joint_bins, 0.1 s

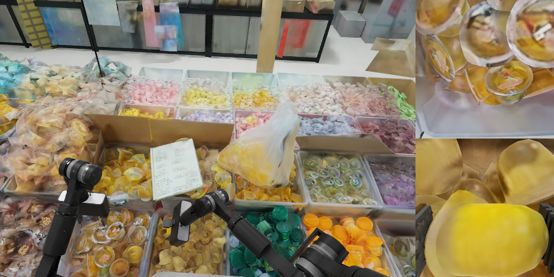R joints -49 111 48 -41 28 61 -53, 520 166 4, 16 44 -89, 98 -1 18, 53. L joints -111 -90 104 -109 -6 130 -15, 483 430 114, 0 1 -100, -3 -100 -1, 80. Camera -20 24 1006, 73 2 -68, 5 -100 3

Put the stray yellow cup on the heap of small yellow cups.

130 130 128 130 126 130 129 146 128 128 128 128 128 128 128 255
